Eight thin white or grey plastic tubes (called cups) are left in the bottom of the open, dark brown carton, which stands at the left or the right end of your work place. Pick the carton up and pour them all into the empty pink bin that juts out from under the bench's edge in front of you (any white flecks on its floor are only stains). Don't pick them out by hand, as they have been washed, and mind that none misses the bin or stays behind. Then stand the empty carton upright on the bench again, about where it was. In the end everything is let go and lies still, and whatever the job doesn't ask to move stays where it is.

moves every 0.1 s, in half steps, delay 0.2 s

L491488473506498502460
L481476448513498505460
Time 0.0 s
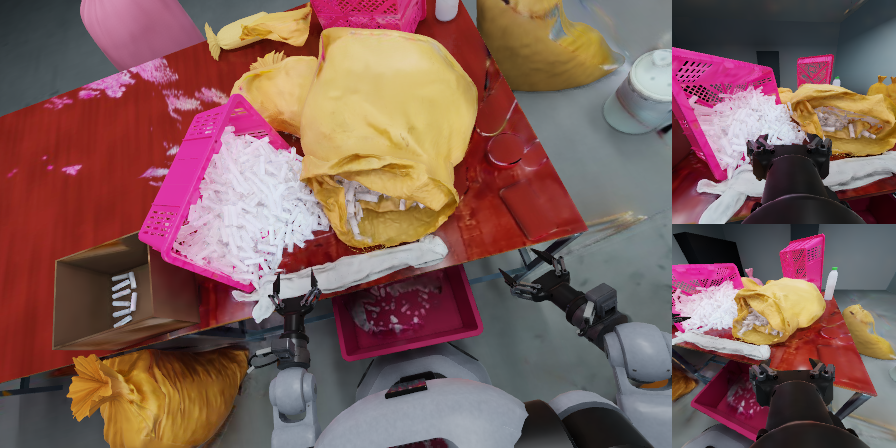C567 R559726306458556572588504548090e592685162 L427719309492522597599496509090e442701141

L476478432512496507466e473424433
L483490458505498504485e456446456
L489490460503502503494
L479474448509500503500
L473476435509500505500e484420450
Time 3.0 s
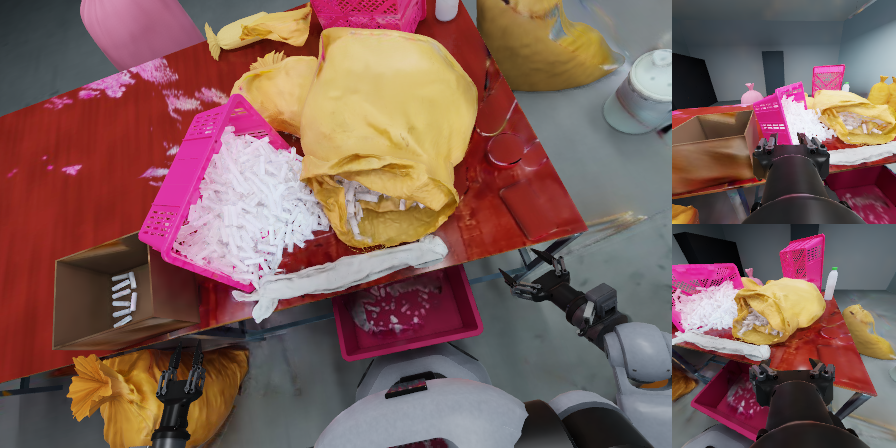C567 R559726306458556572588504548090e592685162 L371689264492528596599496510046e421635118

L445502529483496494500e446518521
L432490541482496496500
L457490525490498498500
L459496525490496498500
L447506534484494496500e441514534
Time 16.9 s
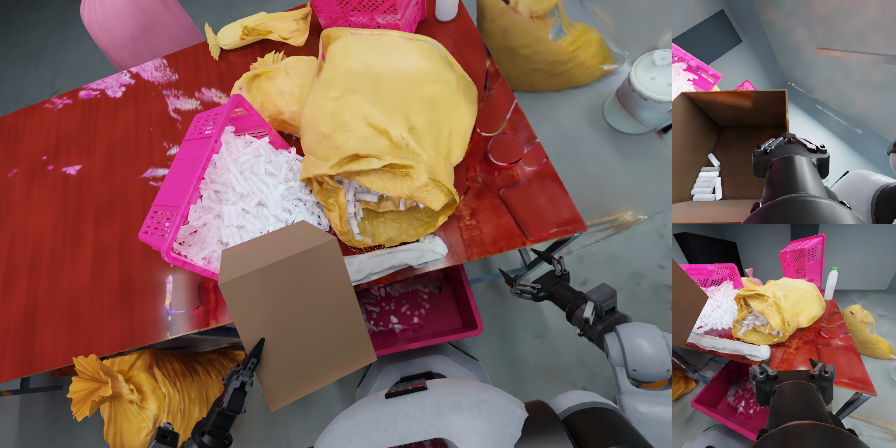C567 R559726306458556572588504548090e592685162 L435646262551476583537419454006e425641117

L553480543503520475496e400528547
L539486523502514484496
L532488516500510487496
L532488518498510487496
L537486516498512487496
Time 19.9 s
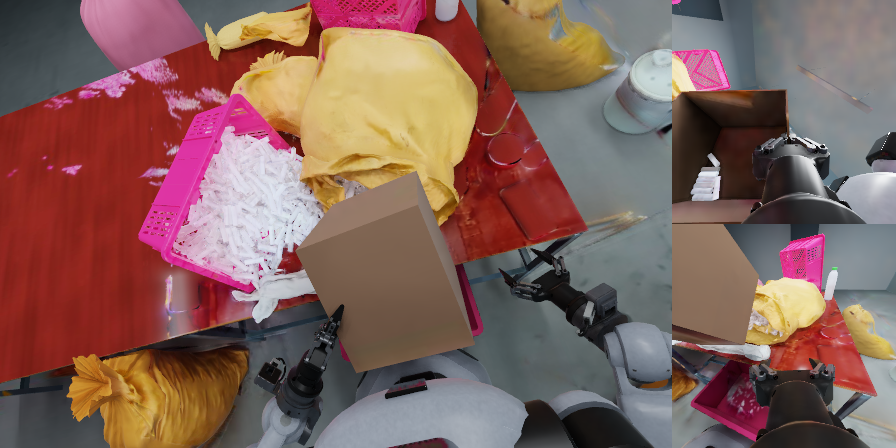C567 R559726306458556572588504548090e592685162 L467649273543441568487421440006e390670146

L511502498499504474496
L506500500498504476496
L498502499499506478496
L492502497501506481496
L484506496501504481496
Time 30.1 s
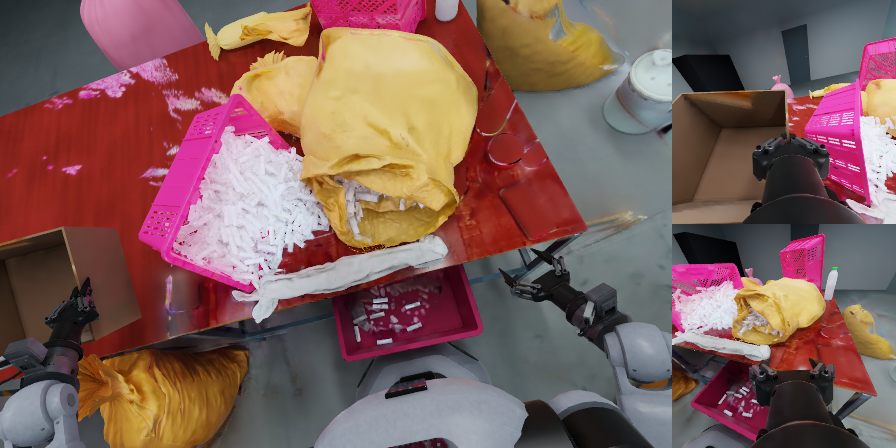C567 R559726306458556572588504548090e592685162 L320668300469542585595512528006e379639150

L487548523488498487496
L493560525485498484496
L500574534481500482496
L499552521486500486496
L503556514487500489496
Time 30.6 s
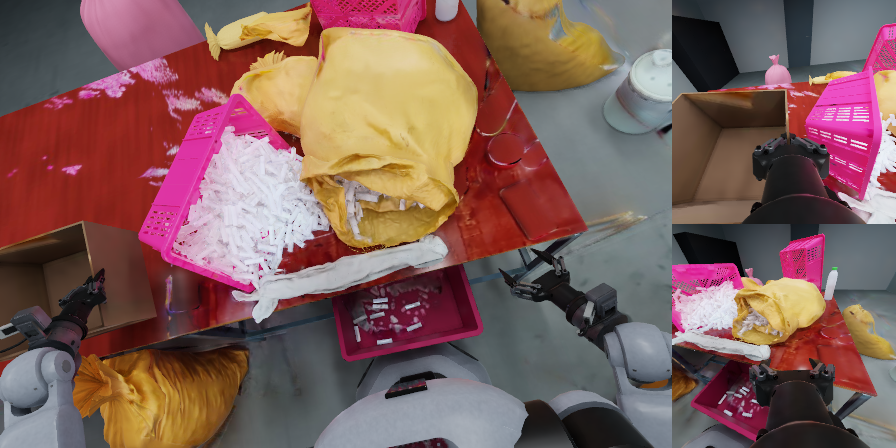C567 R559726306458556572588504548090e592685162 L317681309474556579596503529006e371637162

L509568512485500488496
L520584516481502487496
L514560509484500490496
L513558505488500493496
L514562503491502495496
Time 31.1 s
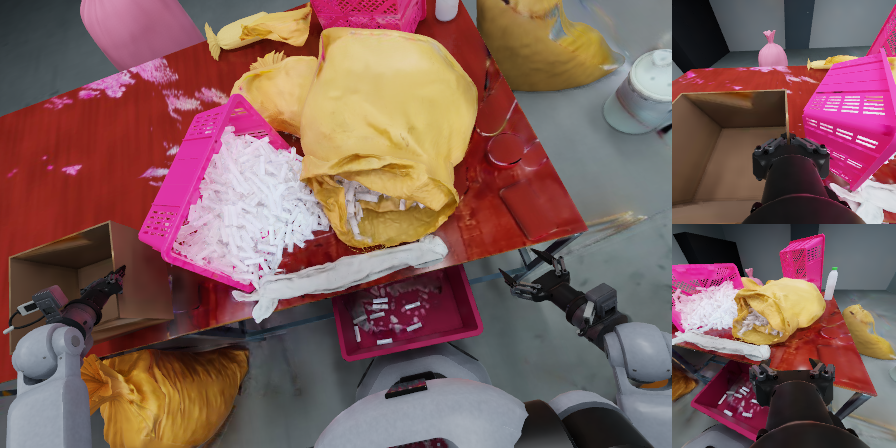C567 R559726306458556572588504548090e592685162 L319695312481567572596497529006e367637172

L521566501489502494496
L517554500491502495496
L513544500492502497496
L511538498
L511532498
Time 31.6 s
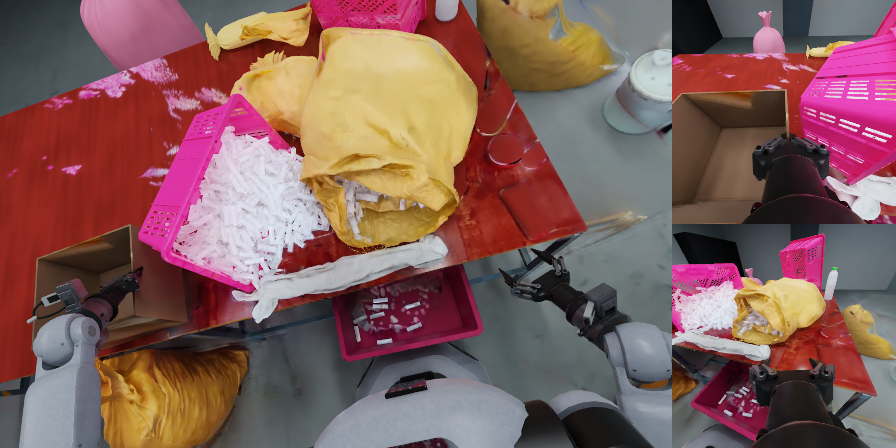C567 R559726306458556572588504548090e592685162 L322707313483572568596496528006e365637176

L511528498
L511526498
L511524498
L511524498
L511524498
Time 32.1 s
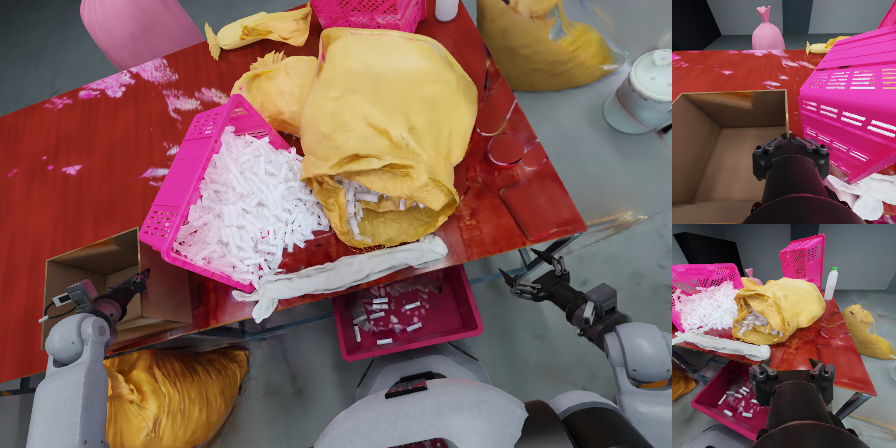C567 R559726306458556572588504548090e592685162 L323711313483572568596496528006e365637177

L510520497
L507514498
L507510498
L505510498
L505510498
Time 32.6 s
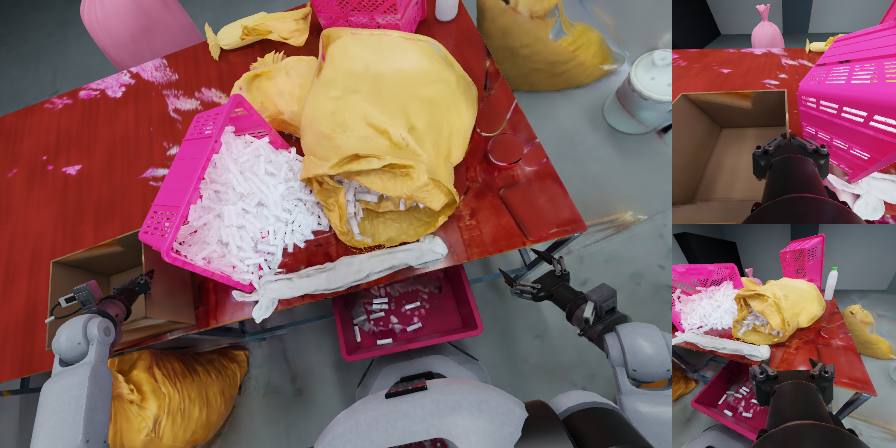C567 R559726306458556572588504548090e592685162 L324713313483572568596496528006e365636177

L505510498
L505508498
L505508498
L505508498
L505508498
L505508498
L503508497
L503506499
L503504499
L503504499
L501504498
L501504498
L503504499
L503504499
L501504498
L501504498
L503504499
L503504499
L501504498
L501504498
L503504499
L503508499499500497540
L501510498499500497540
L501508496499500497540
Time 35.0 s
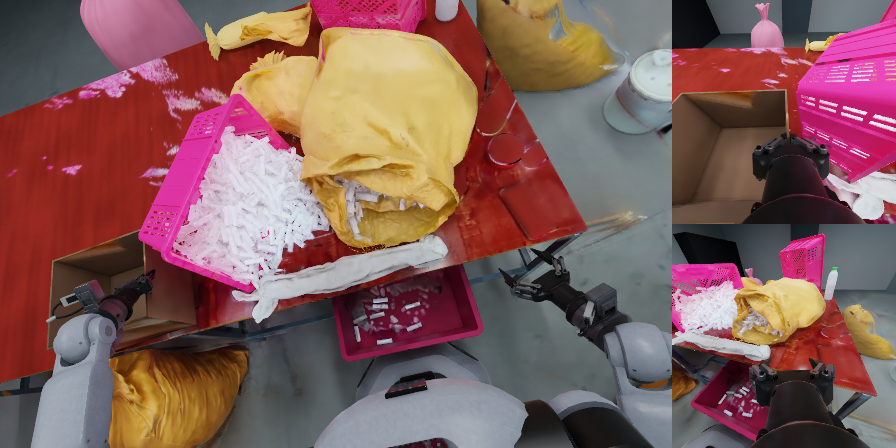C567 R559726306458556572588504548090e592685162 L324714313484572567596496528012e365636177

L505506493498500499540
L506482477498500499540
L506460460499500497534
L502426443503498499519
L506410436504500499507
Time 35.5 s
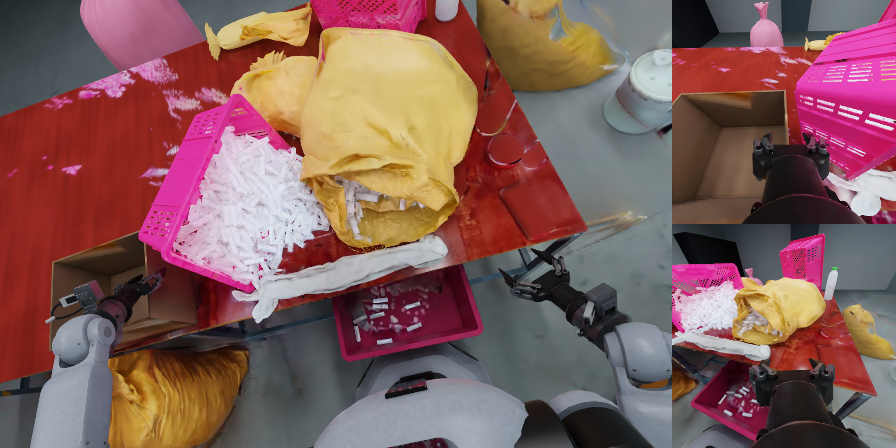C567 R559726306458556572588504548090e592685162 L325710310484573567596496528083e367635173

L510398438506500500500e534454429
L509400435
L508442460
L502484484
L506510494
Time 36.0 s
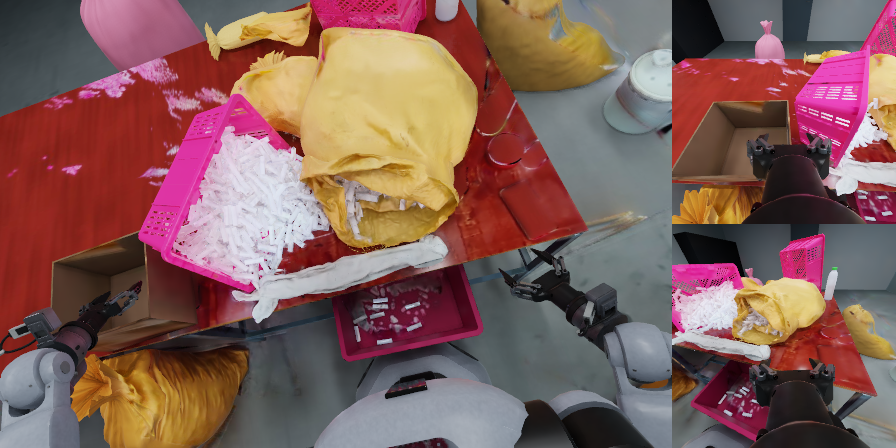C567 R559726306458556572588504548090e592685162 L325687297483569570596495528090e373629160

L504508495
L504506495
L504506495
L504506495
L504506495
L504506495
L501504496
L501504496
hold
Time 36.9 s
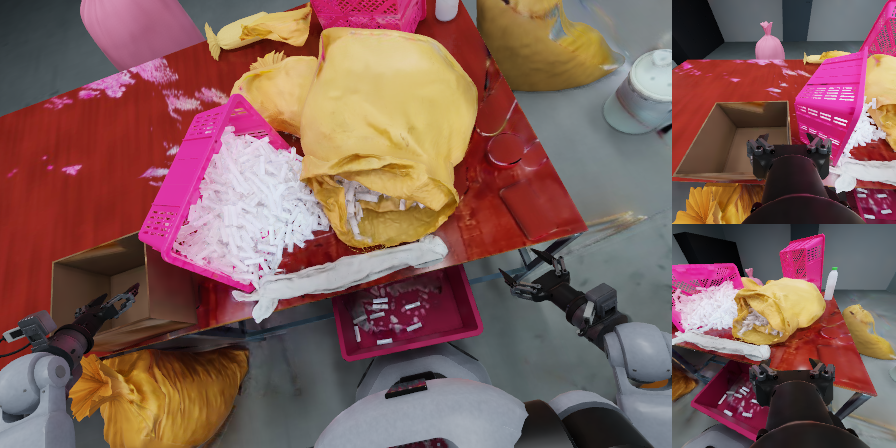C567 R559726306458556572588504548090e592685162 L326688297483569570596495528090e373627158

hold
L499502497
L499502497
hold
hold
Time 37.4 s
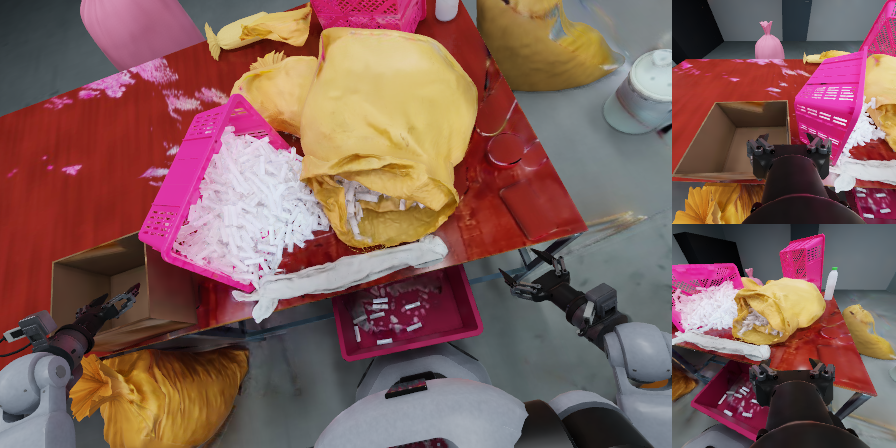C567 R559726306458556572588504548090e592685162 L326688296484570570596495528090e373627158

hold
hold
hold
hold
hold
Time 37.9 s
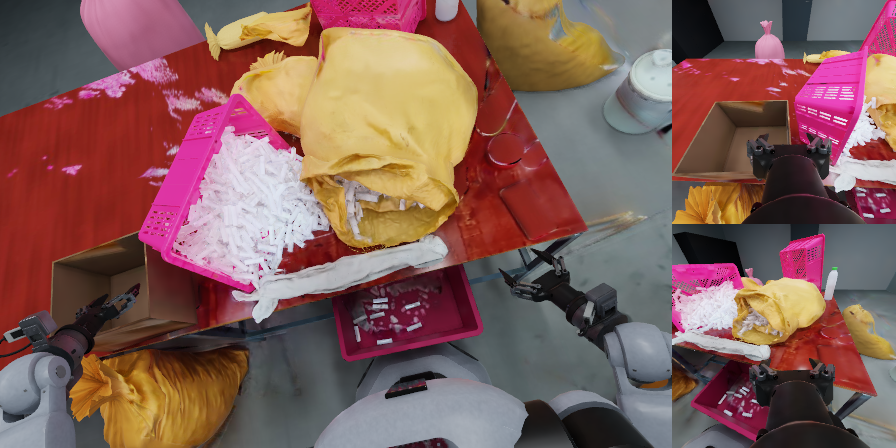C567 R559726306458556572588504548090e592685162 L326688296484570570596495528090e373627158

hold
hold
hold
hold
hold
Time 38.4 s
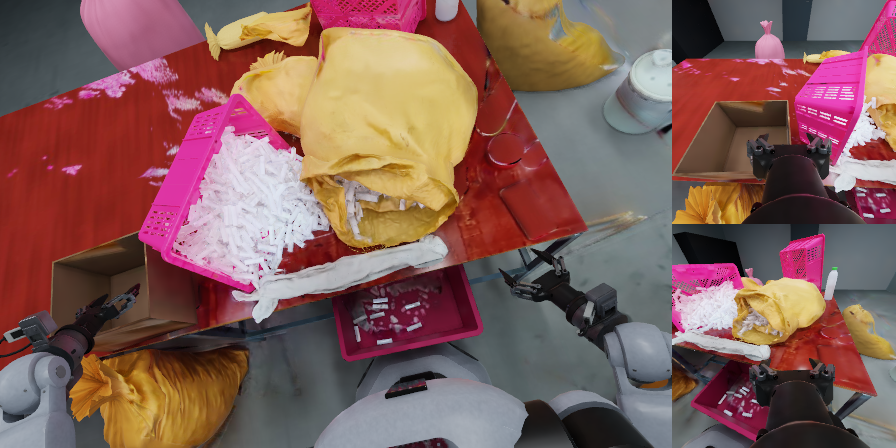C567 R559726306458556572588504548090e592685162 L326688296484570570596495528090e373627158

done
